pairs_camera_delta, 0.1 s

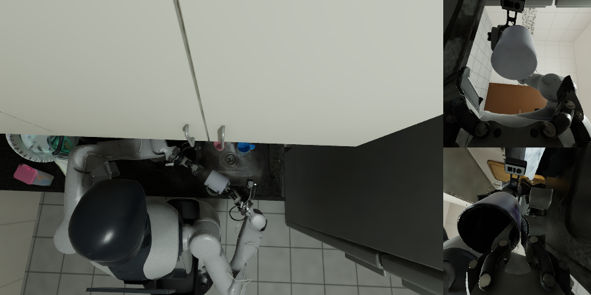R 5 181 1109, -69 -72 0, 1 -1 100, 7. L -91 121 1067, 85 52 0, 10 -16 -98, 119. Camera 1424, 0 -22 -98

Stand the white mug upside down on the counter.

R: position x=+0 y=-2 z=-3 rotation rx=+0.6 ry=-0.3 rz=+0.0 grip=-7 | L: position x=+0 y=+0 z=+0 rotation rx=+0.1 ry=+0.0 rz=+0.1
